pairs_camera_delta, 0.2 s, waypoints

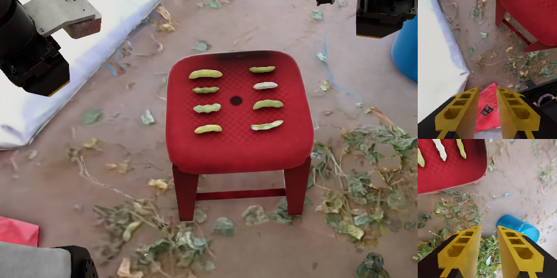R 228 -177 520, 2 21 98, 15 -97 20, 25. L -221 -88 491, 3 33 94, 67 69 -26, 27. Camera 687, -6 -54 -84

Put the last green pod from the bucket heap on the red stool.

R: position x=+1 y=+0 z=-2 rotation rx=+0.0 ry=+0.3 rz=-0.6 grip=+2 | L: position x=+0 y=+0 z=+0 rotation rx=+0.0 ry=+0.1 rz=-0.1 grip=+1
